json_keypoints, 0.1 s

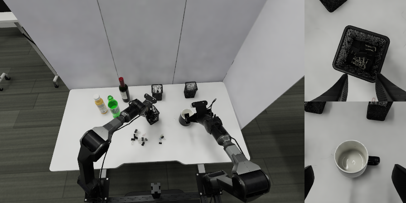R 334 -248 200, 64 12 -75, 18 -98 -1, 99. L 377 17 147, 32 -18 -93, -62 -78 -7, 33. Camera -95 -14 1040, 53 0 -85, -3 -100 -2
{"right": {"points": [256.6, -262.3, 290.3, 323.4, -189.2, 200.2, 344.5, -306.0, 199.3]}, "left": {"points": [337.8, 37.9, 259.0, 360.0, -4.2, 145.7, 393.1, 37.5, 149.2]}}

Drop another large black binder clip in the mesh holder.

{"right": {"points": [256.5, -262.3, 290.4, 323.3, -188.9, 200.3, 344.6, -306.4, 199.5]}, "left": {"points": [292.8, 60.1, 236.9, 310.5, 29.5, 118.5, 336.8, 82.3, 123.6]}}
